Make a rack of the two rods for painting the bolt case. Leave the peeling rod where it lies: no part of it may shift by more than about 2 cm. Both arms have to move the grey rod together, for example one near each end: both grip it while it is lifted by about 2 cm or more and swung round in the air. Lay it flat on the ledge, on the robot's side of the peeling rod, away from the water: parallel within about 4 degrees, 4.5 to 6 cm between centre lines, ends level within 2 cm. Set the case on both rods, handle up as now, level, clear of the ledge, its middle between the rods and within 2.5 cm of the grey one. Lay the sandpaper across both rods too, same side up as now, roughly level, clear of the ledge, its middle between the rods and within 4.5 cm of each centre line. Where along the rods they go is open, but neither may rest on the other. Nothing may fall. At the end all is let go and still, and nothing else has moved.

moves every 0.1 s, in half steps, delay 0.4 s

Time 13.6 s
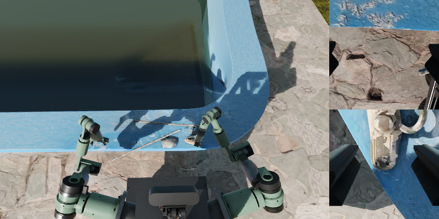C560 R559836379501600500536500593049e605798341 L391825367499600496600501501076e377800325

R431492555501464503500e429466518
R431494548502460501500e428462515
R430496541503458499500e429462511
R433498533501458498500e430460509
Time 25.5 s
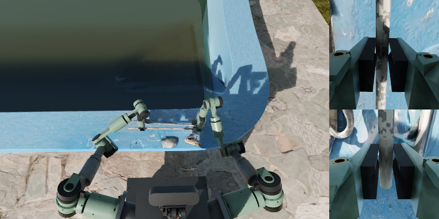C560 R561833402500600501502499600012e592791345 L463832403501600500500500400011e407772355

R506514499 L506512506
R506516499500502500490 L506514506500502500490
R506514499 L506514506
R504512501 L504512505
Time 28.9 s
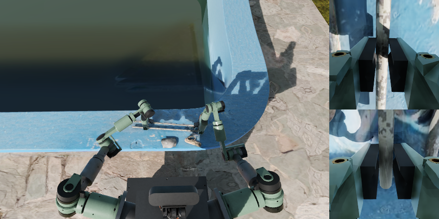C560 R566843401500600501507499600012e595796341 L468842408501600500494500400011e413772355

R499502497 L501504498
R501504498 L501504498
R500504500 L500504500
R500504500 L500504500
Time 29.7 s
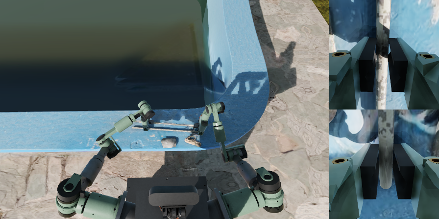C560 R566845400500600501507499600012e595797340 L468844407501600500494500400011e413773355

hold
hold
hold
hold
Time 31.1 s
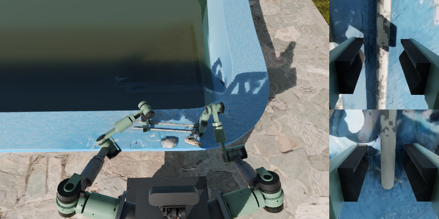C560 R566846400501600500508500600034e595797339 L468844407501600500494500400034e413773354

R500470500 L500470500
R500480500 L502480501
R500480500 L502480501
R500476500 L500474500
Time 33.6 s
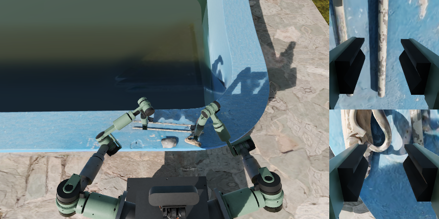C560 R557833388499600503531497595034e609792348 L467833407500600501493501400034e412769357

R500502493e504500501
hold
hold
hold
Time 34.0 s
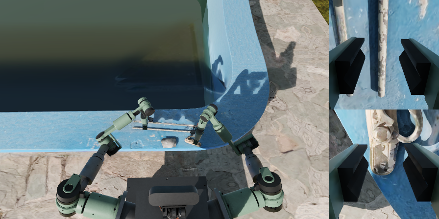C560 R557836380501600499537500593034e613791349 L467833407500600501493501400034e412769357

hold
L512500496e503498499
L544498481501496498500e516494501
L578496460502492497500e529488502
L603498438501490498500e542484501
L611500422501490498500e552480501
L606504411500490500500e550480500
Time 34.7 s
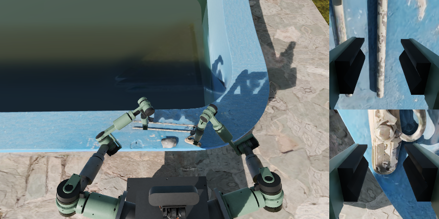C560 R557836380501600499536500593034e614790349 L469833406500600500495500400034e413768357

L587510411499490502500e549480498
L564508427499492502500e540484497
L537506455e524490499
L515502481e510494499
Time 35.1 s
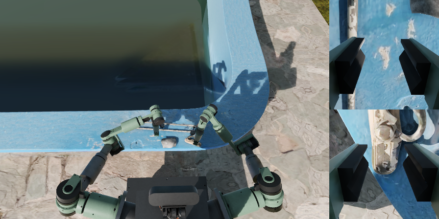C560 R557836380501600499537500593034e614790349 L489833393501600501505501400034e421765357

hold
hold
hold
hold
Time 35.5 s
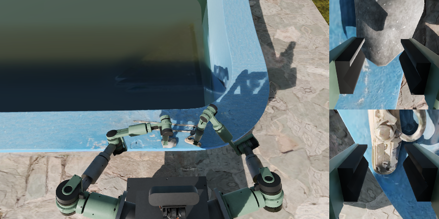C560 R557836380501600499537500593034e614790349 L502835379501600500509500400034e428762357

R506508499500502500523 L493510500500498500540
R509516497500502500523 L487520498500500500540
R510518495500500500517 L483522496500502500531
R510516495 L485520497500500500513
R508510498 L489514498
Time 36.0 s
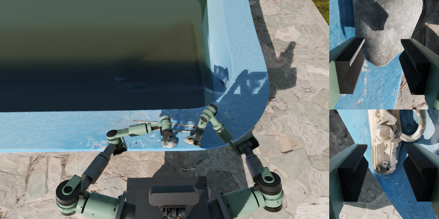C560 R557836380501600500537500593036e614791349 L502835379501600500509500400039e428762357

R504510501 L494514498e492492505
R503514499 L497516501e494490506
R501514498 L497516501
R501514498 L498514499
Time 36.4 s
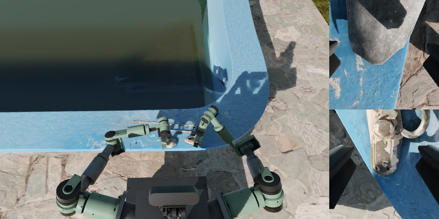C560 R559838379500600500537500593056e616792347 L499839378501600500509500400074e425765356

R502512501 L497514501
R502510501 L497512501
R501510498 L498512499
R501508498 L500510500
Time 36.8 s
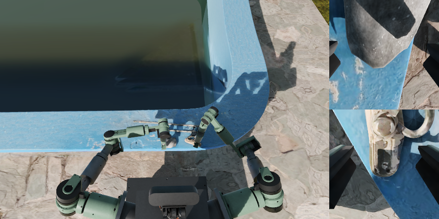C560 R559841379500600500537500593056e617793346 L498842378501600500509500400074e424764357

R502506501 L500508500e499492504
R500506500 L500508500e499490504
R500506500 L499506502
R500506500 L500506500
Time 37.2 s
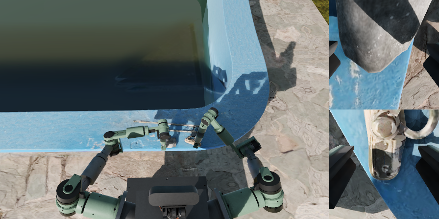C560 R559843379500600500537500593056e618794345 L498844378501600500509500400074e424765356

R500506500 L500506500
R500506500 L500506500
R500504500 L500506500
R500504500 L500506500
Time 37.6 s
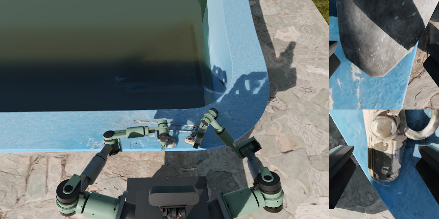C560 R559844379500600500537500593056e618794345 L498846378501600500509500400074e423765357

L500504500
R500504500 L500504500e499490504
R500504500 L500506500e499488504
R500504500 L499504502
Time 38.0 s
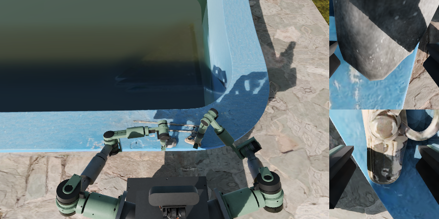C560 R559845379500600500537500593056e618794344 L498847378501600500509500400074e423765357

R500504500 L500504500
R502504501 L500504500
R500504500 L500506500
L500504500
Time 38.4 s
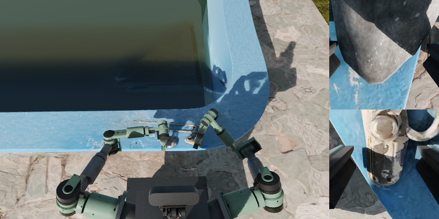C560 R559846379500600500537500593056e618795344 L498848378501600500509500400074e423764357

hold
hold
hold
hold
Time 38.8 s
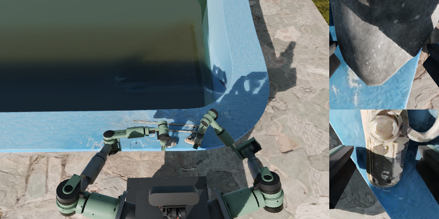C560 R559846379500600500537500593056e618795344 L498849378501600500509500400074e423764357

R500502500500500500495 L500500500500502500495
R500502500500500500495 L500500500500502500495
R500500500500500500495 L500500500500500500495
R500500500500500500491 L500500500500500500491
R500500500500500500491 L500500500500500500491
R500500500500500500491 L500500500500500500491
R499500502500500500491 L500500500500500500491
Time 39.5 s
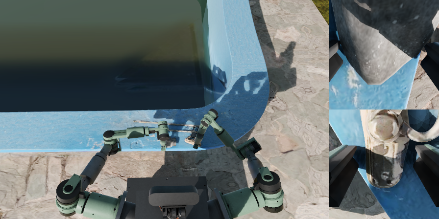C560 R559847379500600500537500593051e619795344 L498849378501600500509500400069e423764357

R500500500500500500491 L500500500500500500495
R500500500500500500491 L500500500500500500495
R500500500500500500495 L500500500500500500495
R500500500500500500495 L500500500500500500506
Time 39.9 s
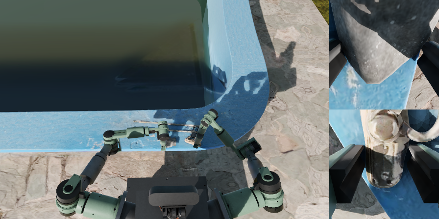C560 R559847379500600500537500593040e619795344 L498849378501600500509500400065e423764357

R500500500500500500495
R500500500500500500506
hold
hold
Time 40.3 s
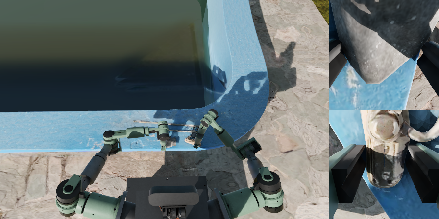C560 R559847379500600500537500593039e619795344 L498849378501600500509500400065e423764357

R500488500 L500488500
R500478500 L500476500
R500474500 L499472502
R499472502 L499472502500500500506
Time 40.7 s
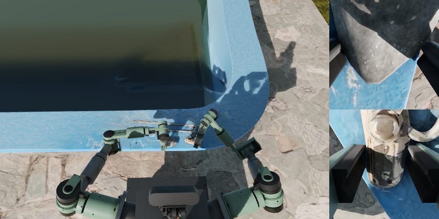C560 R559847379500600500537500593039e618795344 L498849378501600500509500400065e423764357

R498478506500508500500 L494474506499494502500
R498484511500516500500 L489474510499486504500
R498486511498516499500 L487476508501484503500
R498490506498510499500 L491484506499492502500
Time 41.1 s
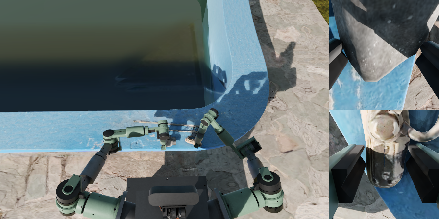C560 R560844378501600500537500593039e618794345 L498845378500600501508501400063e423763358

R497494508500514500500 L485494509499486504500
R498498511500522500500 L479498515499478504500
R498498511498522499500 L479500515499478504500e493488507
R498498511498522499500 L479500515499476504500e496488507
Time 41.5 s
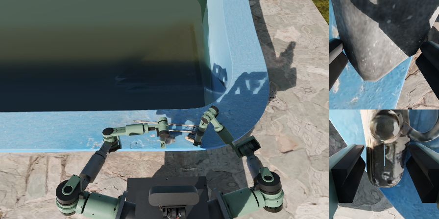C560 R559840380501600499545500589039e616793346 L495840380499600500517500401063e423760359

R497498512498524499500 L476498515499476504500
R498498511498522499500 L479498515499478504500
R498498511500522500500 L479500515499478504500
R497500512498524499500 L477500516498476506500
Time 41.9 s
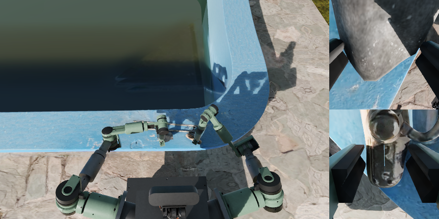C560 R559840382502600498558501581039e614792347 L492840382496600499531500405062e422759360

R497500512498522499500 L479500515498478506500
R497498512498522499500 L479498515499476504500
R497500512498524499500 L476498515499474504500
R495500511500522500500e481504497 L477500514499478504500
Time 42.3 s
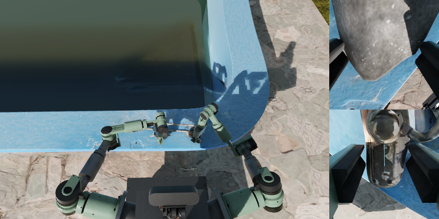C560 R559840385502600497572501570039e611792347 L487840386492600498547502412062e421758360

R498500511500522500500e482504495 L479500515499478504500
R498500511498524499500 L479500515498476506500
R498498511498522499500 L479498515499478504500
R497498512498522499500 L479498515499478504500
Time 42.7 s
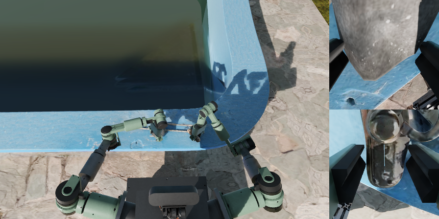C560 R558840387502600496583500556039e608792348 L482840389490599495562503422062e421757361

R496500514497524501500 L476500515498474506500
R497498512498522499500 L480500513499476504506
R497498512500522500500 L480498513499478504500
R497500512500522500500 L479498515499478504500
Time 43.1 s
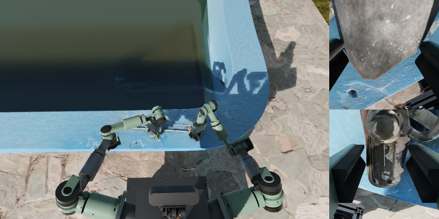C560 R558840390502600495591500541039e605792347 L477840392487599493575505434062e421756361

R498500511498520499500 L479500515499478504500
R498498506498512499500 L487500508499486504500
R498498506500512500500 L490498508501488503500
R497500508500516500500 L487498508501484503500
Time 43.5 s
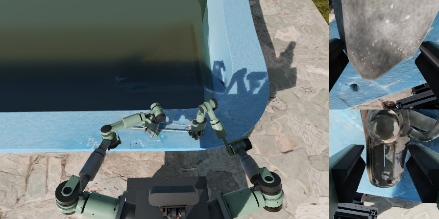C560 R558840392502600493597500525039e602791348 L473840395485598490585508448062e421755361

R497500508500516500500 L485500509499484504500
R497498508498514499500 L486500510498486503500
R498498506498510499500e484498499 L490500508499490502500
R498498506500508500500e486502496 L491500506501490503500
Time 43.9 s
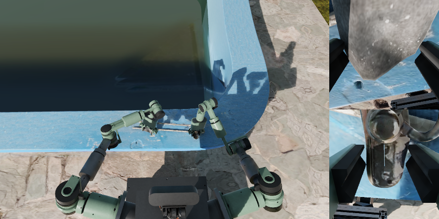C560 R557840393502600492599499513039e601790348 L469840397484598488591510459062e422755361

R497500505500510500500 L491498506501490503500
R499502504500510500500 L491498506499490502500
R499500504500508500500 L491500506499490502500
R499500504500508500500 L492500505501492503500
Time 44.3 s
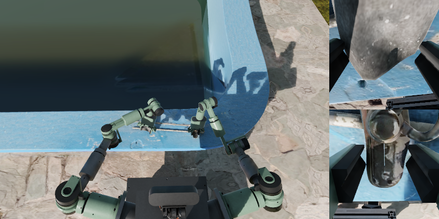C560 R557840395501600492600499504039e599790349 L466840399483597486594512468061e422754362

R498500503500508500500 L493500503502492501500e495490504
R499500502499506502500 L493500503500494500500e495490504
R499500502499506502500 L494498506499494502500
L498498503
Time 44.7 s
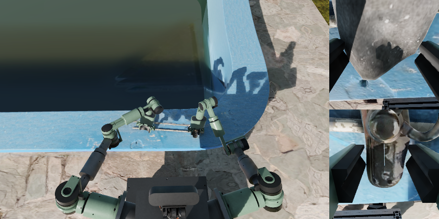C560 R557840396501600491600499497039e597790348 L464840400482597484596513475061e423753362

R499502502 L499502502
R501502503 L497504501
R502504501 L497504501
R500504500498502499500e489502495 L499504502500498500500
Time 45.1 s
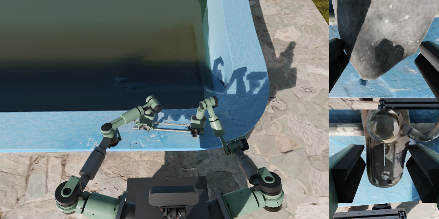C560 R556840396500600491600499493039e597790348 L463839401483597483597514480061e423752362

R499504502e487502494 L499504502
R497504501 L500504500
R500504500 L500504500
R500504500500502500500 L499506502500498500500
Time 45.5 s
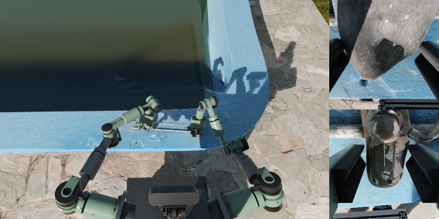C560 R556841397500600491600499492039e597790348 L463840401483597483597514480061e423752362

R499504502 L497504501
R499504502 L498504499
R499504502 L499504502500498500500
L499504502
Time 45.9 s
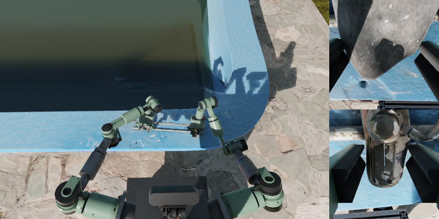C560 R556841397501600490600499491039e595790348 L463841401483597483597514481061e423752362

hold
hold
hold
hold
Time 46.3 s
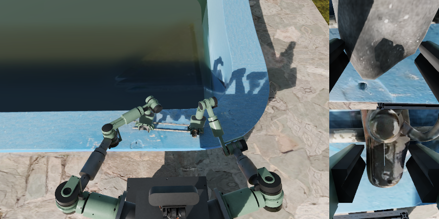C560 R556842397500599490600499491039e595790347 L463842401483597483597514482061e424753362

R500502500 L502500501499500504500
R500504500 L502500501499500509500
R500504500 L504498501499502509506
R502506501 L503500499499502509500
R500504500 L503500499500500507500
R500504500 L502500501500500507500
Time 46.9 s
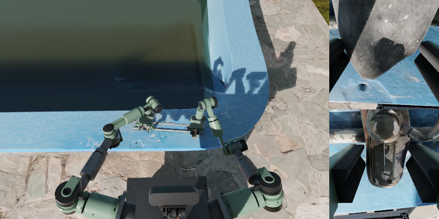C560 R556843397500600490600499490039e595790347 L463842401481597482597516483061e426753361

R500504500 L502502501498500506500
R500504500 L504502501500500507500
R500504500
hold
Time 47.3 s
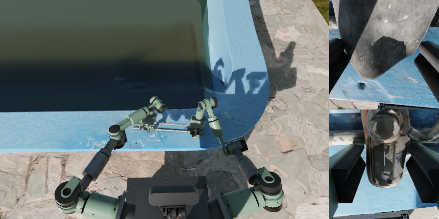C560 R556843397500600490600499490039e595790347 L463843402476595482596521482061e434751359

Le520494491
Le520494491
Le522492493
Le519492493
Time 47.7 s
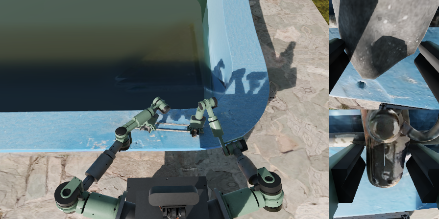C560 R556843398500600491600499490039e595790347 L464843401472594482595524481061e442751356

R500500500500502500515 L499500502499500502515e520498491
R500500500500502500515 L500500500499500502515e518498490
R500500500500500500512 L504500498500500500513e500502500
L499500502500500500505e491504503
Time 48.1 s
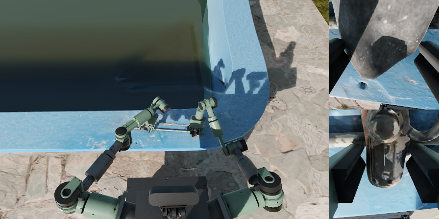C560 R556843398500600491600499490039e595790347 L464843402472594482595525481060e443751356

hold
Le497502501
Le491504503
R500488500 L500488500e478498512
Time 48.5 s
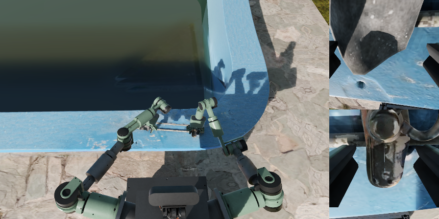C560 R556843398500600491599499490052e595790347 L464843401472594482595525481073e445750355

R500476500 L500476500e466494519
R500472500 L497472501
R500470500 L496472502
R500470500 L499472502
